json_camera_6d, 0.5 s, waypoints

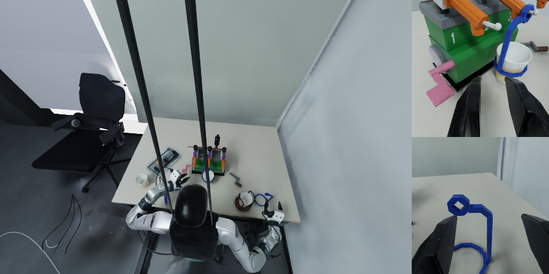R 383 373 889, 25 -75 62, 97 21 -13, 61. L -111 237 933, 72 -25 65, 66 54 -53, 23. Camera 1026, 2 -63 -77
{"right": {"position": [0.383, 0.373, 0.889], "rotation": [0.032, -0.628, -0.777, 0.968, 0.213, -0.132], "gripper": 0.061}, "left": {"position": [-0.111, 0.237, 0.933], "rotation": [0.219, -0.806, -0.549, 0.658, 0.538, -0.527], "gripper": 0.023}}

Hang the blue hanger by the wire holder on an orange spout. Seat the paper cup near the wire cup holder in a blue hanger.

{"right": {"position": [0.384, 0.387, 0.893], "rotation": [0.036, -0.637, -0.770, 0.961, 0.232, -0.147], "gripper": 0.050}, "left": {"position": [-0.256, 0.219, 0.917], "rotation": [0.035, -0.829, -0.558, 0.791, 0.364, -0.492], "gripper": 0.082}}
